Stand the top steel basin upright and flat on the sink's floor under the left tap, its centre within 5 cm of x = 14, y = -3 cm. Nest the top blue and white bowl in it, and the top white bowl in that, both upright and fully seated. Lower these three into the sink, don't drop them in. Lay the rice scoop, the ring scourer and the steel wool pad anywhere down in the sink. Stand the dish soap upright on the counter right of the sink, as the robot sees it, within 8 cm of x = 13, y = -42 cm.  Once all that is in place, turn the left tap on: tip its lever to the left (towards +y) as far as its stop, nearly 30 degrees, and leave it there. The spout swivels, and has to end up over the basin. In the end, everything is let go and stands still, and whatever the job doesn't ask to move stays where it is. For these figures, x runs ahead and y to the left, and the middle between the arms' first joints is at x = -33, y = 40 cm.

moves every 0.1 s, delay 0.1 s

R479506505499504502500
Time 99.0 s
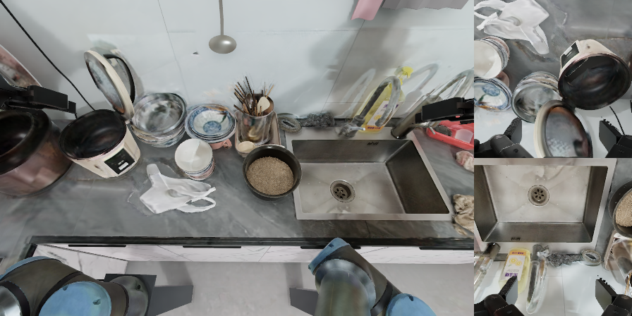C559 R601586327502587550400501502088 L398582334504586551400502503087

R457512509498507505500
R437519513497510507491
R434520514497511508491
R431521515496512508487
R431520515496511508500
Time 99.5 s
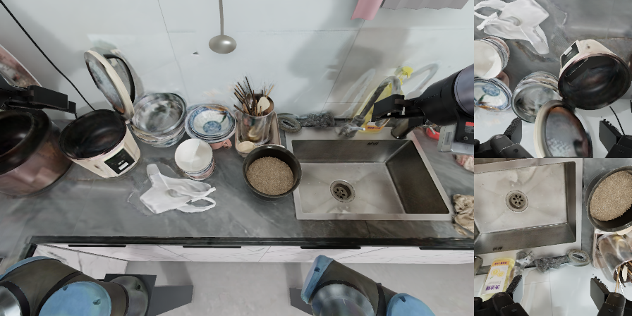C559 R576593332500589546402491517079 L398582334504586551400502503087

R431521515496511508491
R431520515497511508495
R431519515497512508491
R431519515497512507495
R430519515497512507490
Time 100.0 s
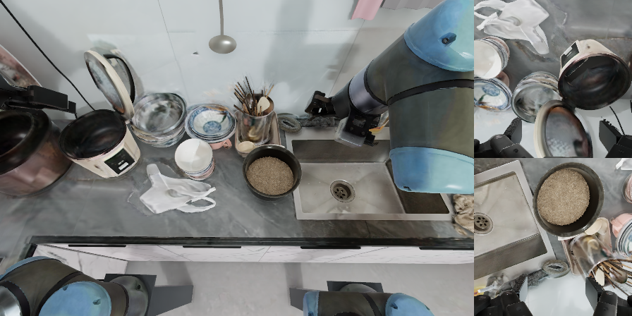C559 R543603340496591541409480536064 L398582334504586551400502503087

R430519515496511508495
R431519515496511508490
R431519515497511508495
R431519515497512508491
R430519515497512508500
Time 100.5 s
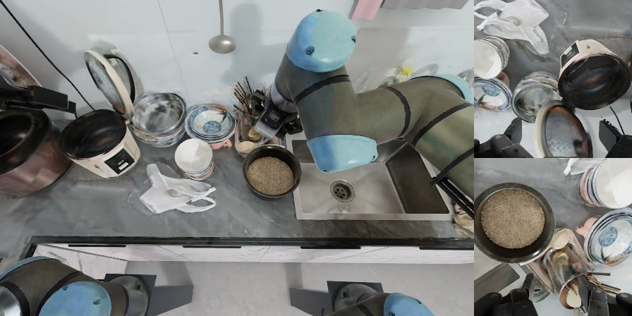C559 R511612347492592537420471553054 L398582334504586551400502503087

R431520516496512508491
R430520515497511507495
R431520515497511508490
R430519515497512508495
R431520516496512508491
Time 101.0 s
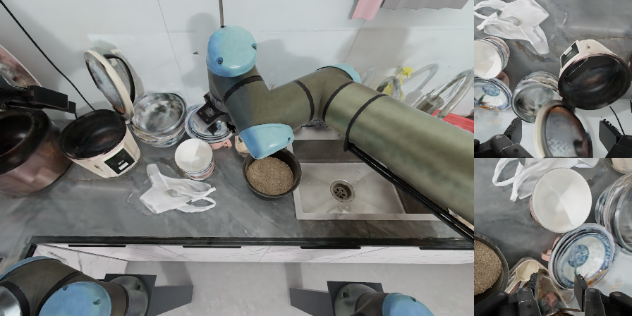C559 R479621354487593534436465568040 L398582334504586551400502503087

R430520515496512508495
R431523516497510507492
R432525518498509506500
R439531521498506504495
R445534523498505503500
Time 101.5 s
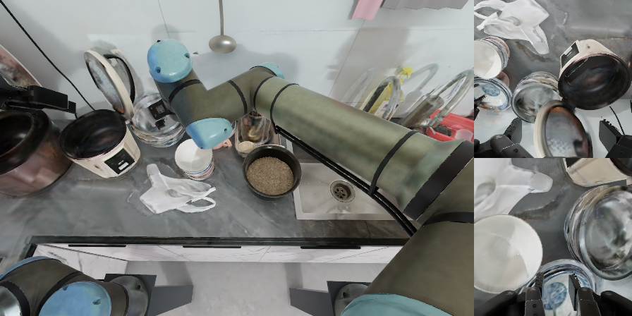C559 R448632362482593533451463579032 L398582334504586551400502503087

R457533521499502502500
R465530519
R477522514
R482517511
R491508505
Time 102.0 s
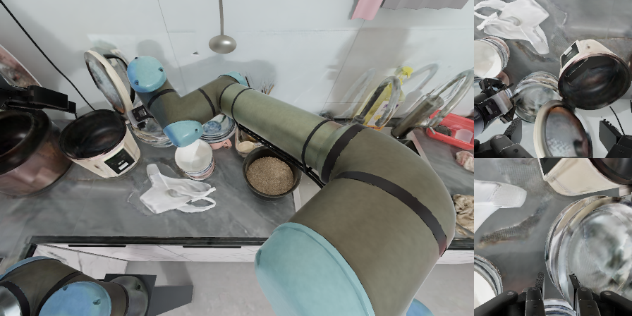C559 R433644371481593532453463580030 L398582334504586551400502503087

R496504502
hold
hold
R496509505
R492518510
R491525512
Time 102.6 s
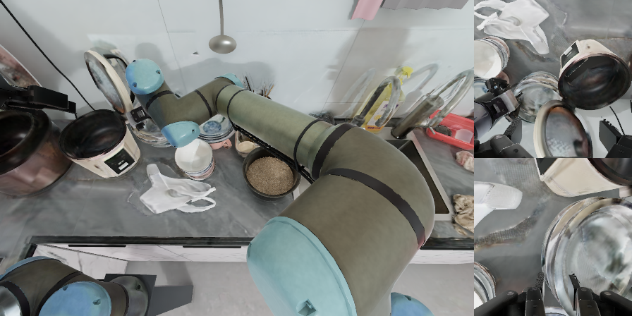C559 R431648373481593532453463580030 L398582334504586551400502503087

R493526511
R496522508
R497518507
R499509504500501500470
R500504502500500500470
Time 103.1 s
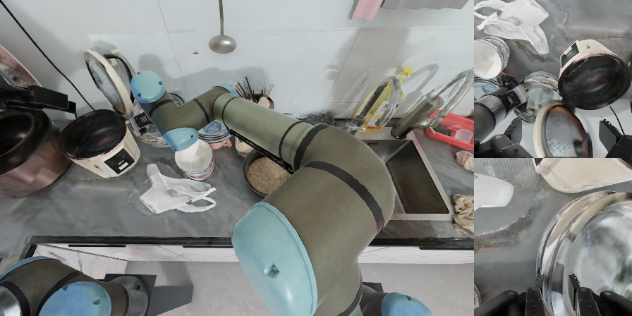C559 R429656376481593533453462580029 L398582334504586551400502503087

R501503500500500499471
R501502500500500499489
R501502500499500499490
R501502500499500500490
R501503500
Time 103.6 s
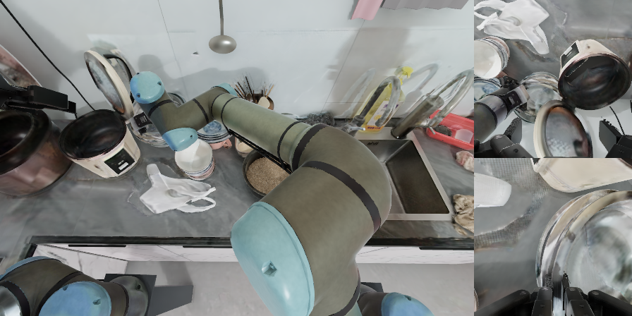C559 R429656376481593532453463580011 L398582334504586551400502503087

R501503500
R502502500
R502502500
R504496499505501503490
R506490499511501506490
R511481498515500509490
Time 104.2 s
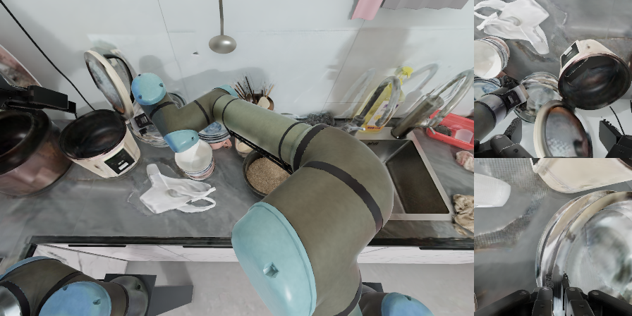C559 R429655376478590538455456578009 L398582334504586551400502503087

R513476497516500509491
R522472496511500506493
R528470496506501503500
R537469491
R542469486502500502500
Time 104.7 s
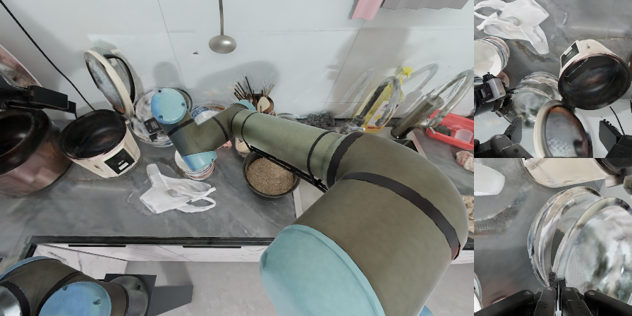C559 R439644374471581551460441570004 L398582334504586551400502503087

R549471479
R551473474
R552477465
R551479458
R552483454500498500496
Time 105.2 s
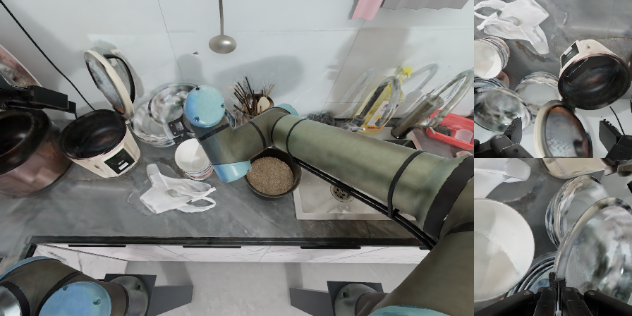C559 R462633360470580552460440569004 L398582334504586551400502503087

R553485453
R558491459500492500496
R562495464500488500496
R567500473500481500497
R569503478500479500497
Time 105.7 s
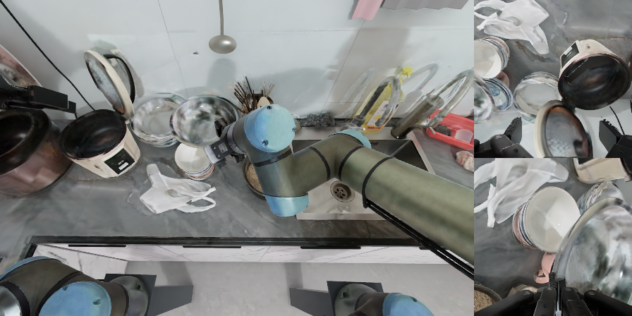C559 R489629341463580547450440563004 L398582334504586551400502503087

R570505483501477500496
R570506485501478500497
R570507487501479501497
R571508489500480501496
R572508491500482500496
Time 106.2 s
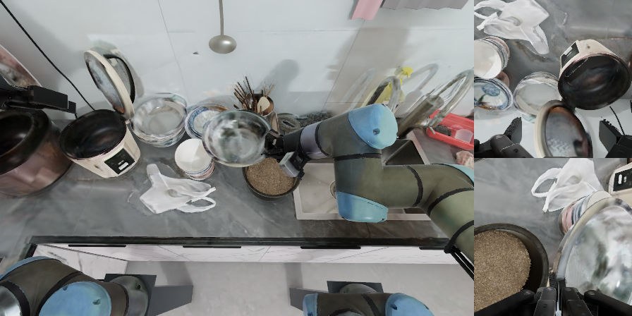C559 R522633334449580531432440542004 L398582334504586551400502503087

R572508493500483500497
R572508497501485500497
R571509498501486500497
R571511499501487500497
R572511499500487500497
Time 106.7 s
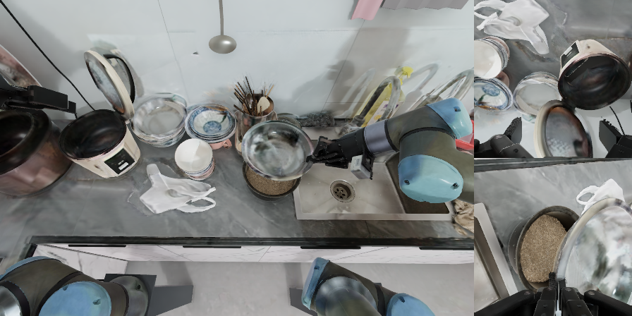C559 R555637331443580518423440524004 L398582334504586551400502503087

R572512500500488500497
R572513500500488500497
R571518501500490500497
R570522502500491500497
R566529504500493500497
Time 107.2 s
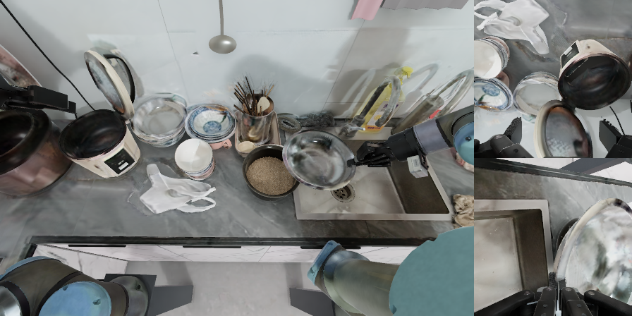C559 R588645331441580507420440510004 L398582334504586551400502503087

R564533505500494500497
R561539507
R559542508
R555547510
R553549510
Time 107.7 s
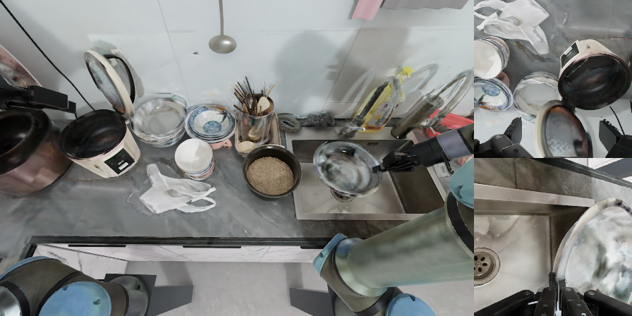C559 R616663334440580504420440506004 L398582334504586551400502503087

R545555511
R539560512
R525564513
R517564514
R506555512
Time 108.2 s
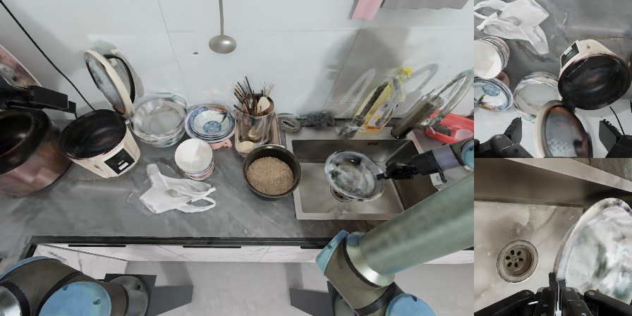C559 R632691340440580504420440505004 L398582334504586551400502503087

R502547511
R500533508
R500525506
R500512503
R500505501
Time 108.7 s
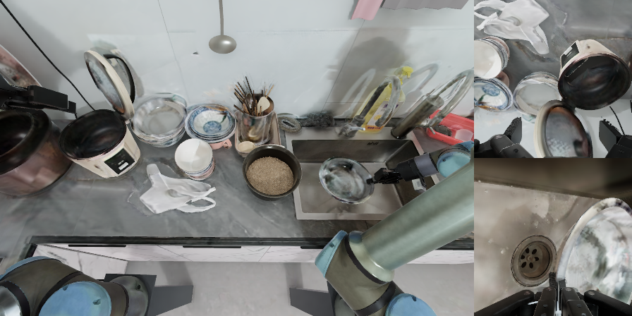C559 R633706343440580504420440506004 L398582334504586551400502503087

hold
hold
R500509504
R499519507
R499530508
R499534507
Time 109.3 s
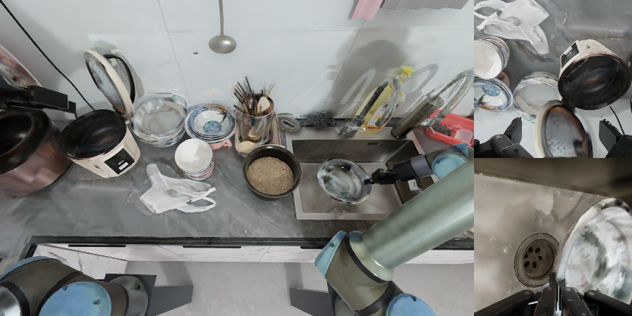C559 R633712345440580504420440506004 L398582334504586551400502503087

R500533504
R500529502
R500520500
R500515500
R500510500
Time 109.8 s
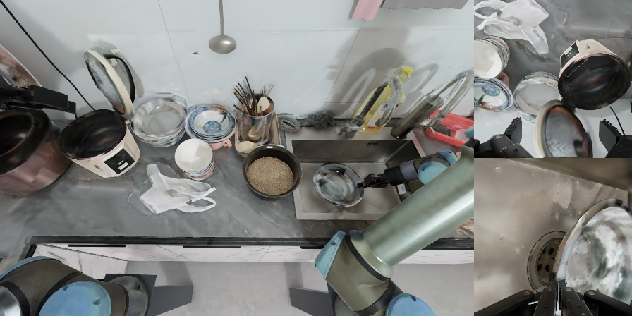C559 R632724346440580504420440506004 L398582334504586551400502503087

R500510500
R500506500
R500503500
hold
hold
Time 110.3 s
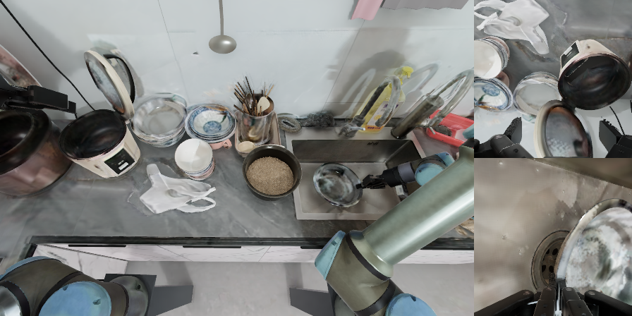C559 R633726346440580504420440505005 L398582334504586551400502503087

R500501500500500500524
R500501500500500500524
R500501500500500500523
R500500500500500500510
R507491499
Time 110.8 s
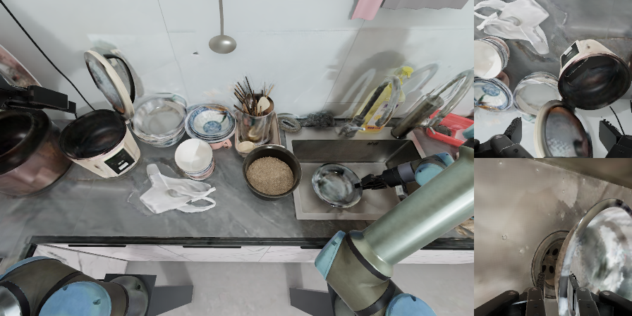C559 R632726346440580504420440505028 L398582334504586551400502503087

R514481499
R514464492
R508453487
R494442477
R485438472
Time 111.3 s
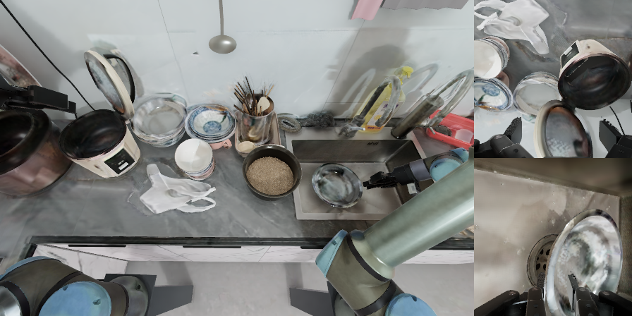C559 R636710342440580504420440506028 L398582334504586551400502503087

R474436472500502498500
R470437476500504497500
R462439483499507495500
R457441488499509495500
R452443493498510493500
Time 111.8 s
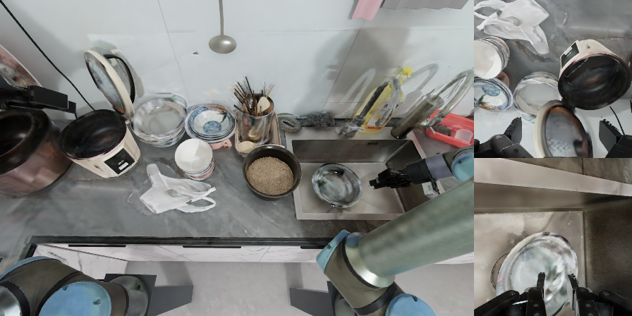C559 R620682332445583508418444512028 L398582334504586551400502503087

R451444495499511493500
R448447498498511492500
R446449499498512493500
R442455501497512493500
R439459503497513493500
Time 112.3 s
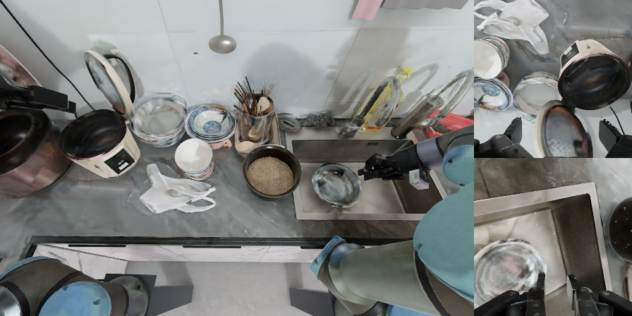C559 R596658331457589514416455530028 L398582334504586551400502503087

R434467507497513492500
R432473510496513492500
R430482513496512493500
R430486515495512494500
R430489516495512494500
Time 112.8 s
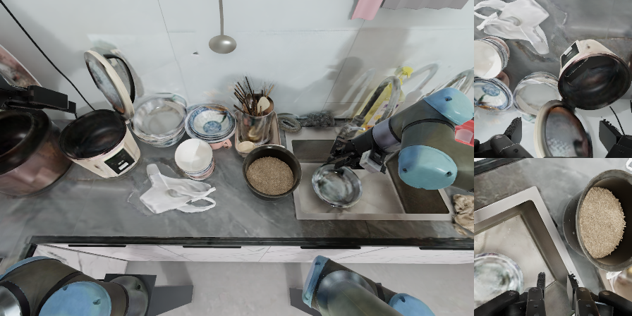C559 R565646336470594515419467549028 L398582334504586551400502503087

R430490517495513494500
R429491517495513493505
R429492517495513493505
R429492517495512493505
R429492517495512494500
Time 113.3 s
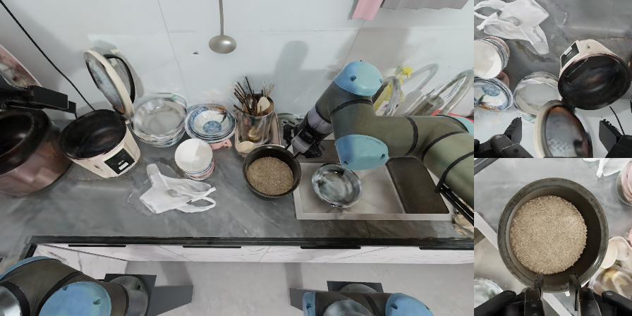C559 R532642345483598512429480567033 L398582334504586551400502503087

R429491517495512494500
R429491517495513494500
R431496521496512494500
R432501525496511494500
R440511533497508496500
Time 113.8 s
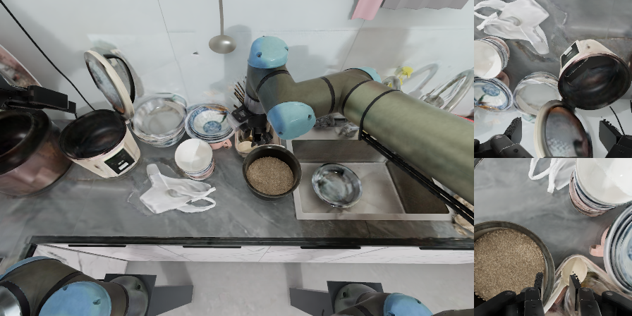C559 R500639355494600507442491581033 L398582334504586551400502503087

R447518538497505497500
R462523537498502499500
R471522533
R483517524
R487512518
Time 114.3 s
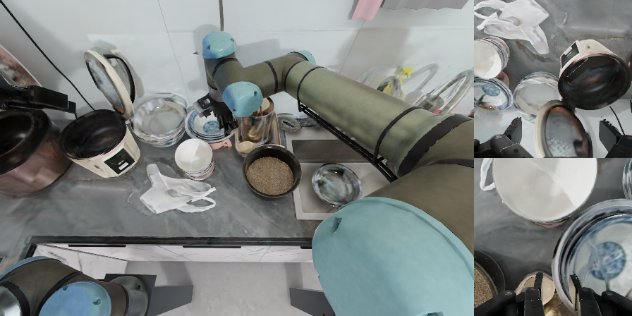C559 R482648371497600504445495583033 L398582334504586551400502503087

R494506508
R497503503
hold
hold
R500511500500500500505
R500523500500500500505
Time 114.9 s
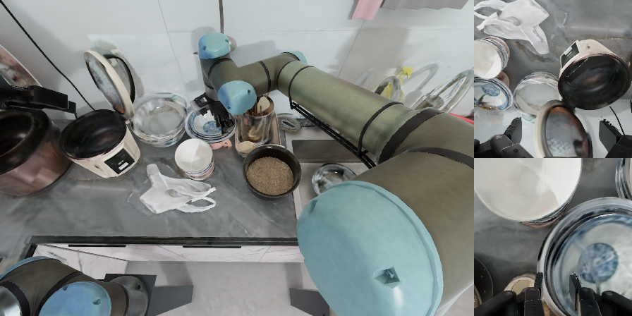C559 R481650373497600504445495583034 L398582334504586551400502503087

R500527500
R500522500
R500512500500500500462
R500505500500500500462
R500501500500500500464
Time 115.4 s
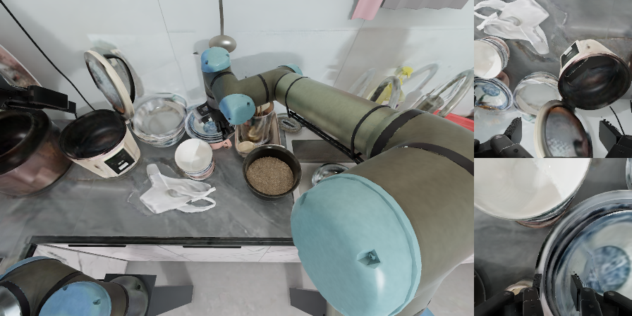C559 R481658373497600504445495583021 L398582334504586551400502503087

R501501499500500500479
R501501499500500500482
R501501499500500500482
R500500500500500499483
hold
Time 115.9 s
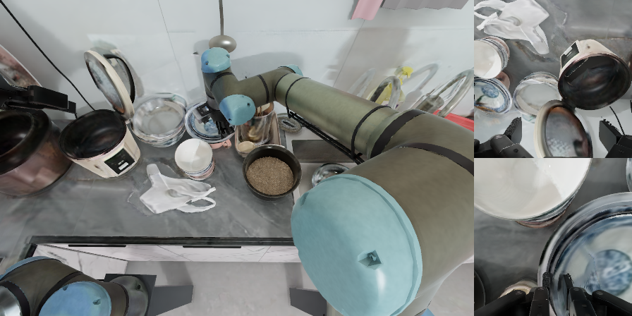C559 R481659373497600505445494583017 L398582334504586551400502503087

R500498500
R501497499499500500488
R501495499503500502488
R501494499506500505488
R501491499513500509490
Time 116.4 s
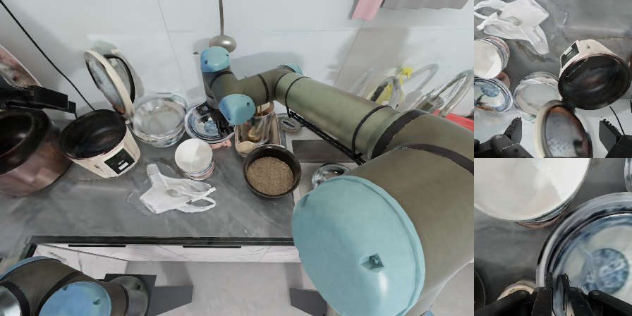C559 R480657373495600508445490583010 L398582334504586551400502503087

R501490499516500511491
R500488498520500513492
R500487499521500514493
R499485498523500515495
R499484497523500515500
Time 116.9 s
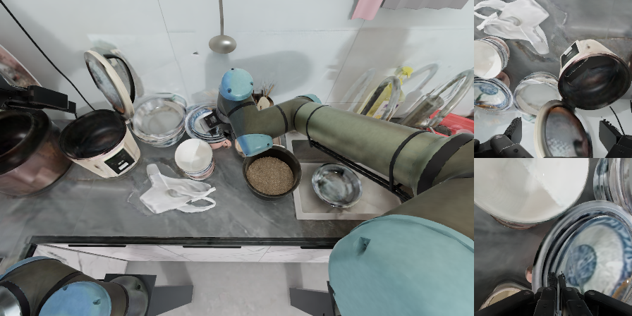C559 R480653372475589538451455575003 L398582334504586551400502503087

R494475490517500512500
R490465485511501508500
R490458473505500503497
R493459464503500501497
R503462454501499500497
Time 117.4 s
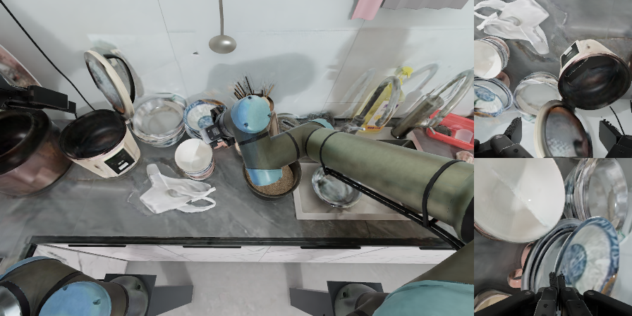C559 R477639363466578552457438565003 L398582334504586551400502503087

R509464449501498501497
R533476455500491500497
R549485463500484500497
R567498478500479500497
R569502484501477501497
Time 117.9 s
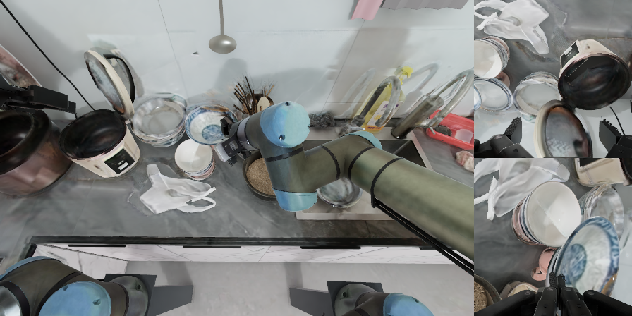C559 R492629344457578545446438557003 L398582334504586551400502503087

R573507489501478501497
R572507489501479500497
R573508489501481500497
R573508490501482500497
R573509491501484500497
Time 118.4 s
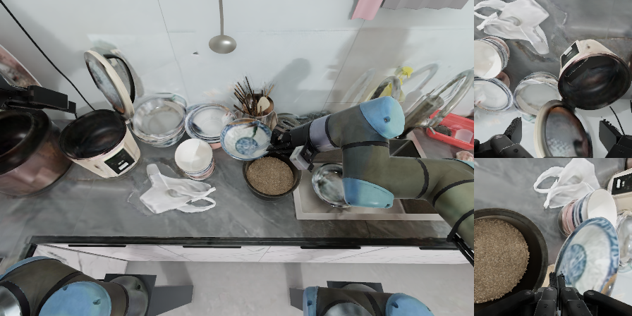C559 R526634338444578529431437536003 L398582334504586551400502503087

R572509492501485500497
R573509493502486500497
R573509493502487501497
R573510493502488500497
R573510493501488500497
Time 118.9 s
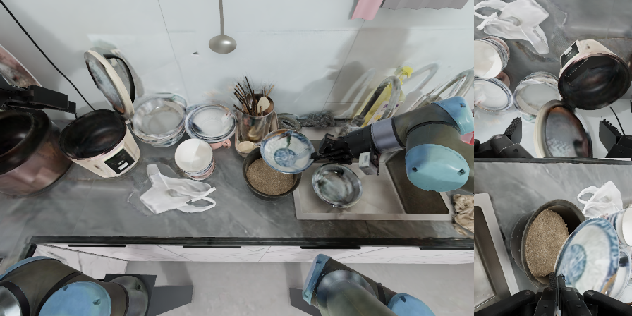C559 R559639334439577517425436519003 L398582334504586551400502503087

R573514494501489500497
R573517495501490500497
R570524498501492500497
R568528500500493500497
R564536504500495500497
